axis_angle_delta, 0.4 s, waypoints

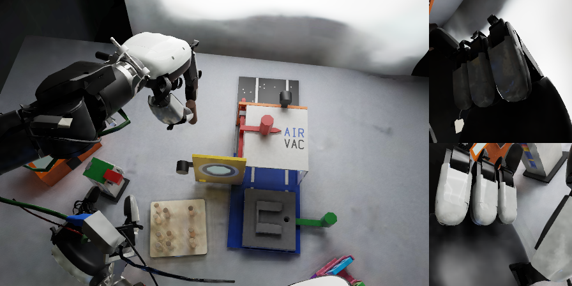R 305 247 65, 89 -4 -45, -3 -100 1, 50, tips 46 108 70, 49 33 75, 28 75 5, 41 72 -10, 52 72 -28. L 452 125 202, -2 -76 -65, 100 -3 1, 14, tips 36 -91 71, 37 -50 73, 22 -73 10, 36 -72 -4, 50 -71 -18. Camera 163 20 731, 40 9 -91, 21 -98 0

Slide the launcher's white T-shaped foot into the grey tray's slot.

right position: -0.6 1.5 -0.4; rotation: 0.65 -0.75 -0.11 0.8; gripper: 5.6; thumb: 0.0 -0.1 0.0; index: 0.0 0.0 0.0
left position: 0.0 0.0 0.0; rotation: 0.93 0.11 -0.36 0.1; gripper: 0.0; thumb: 0.0 0.0 0.0; index: 0.0 0.0 0.0
